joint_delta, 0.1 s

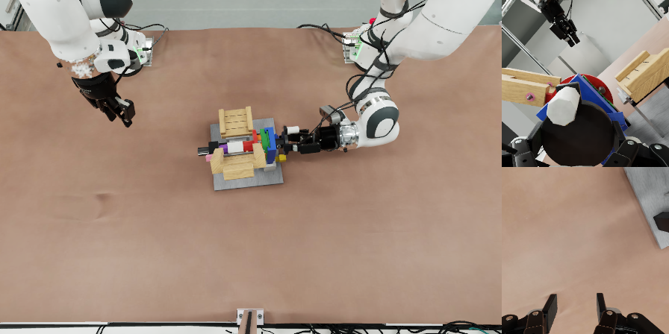R joints -15 -20 38 -135 7 126 -138, 456 -340 303, 16 -6 -99, 40 92 1, 48. L joints -8 30 -12 -130 -112 104 -152, 468 114 170, 11 -99 0, -72 -8 -69, 77. Camera 827 30 932, -34 -2 -94, 0 100 -2

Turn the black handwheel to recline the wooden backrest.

R500500500500500500500501 L500500500500500500500465
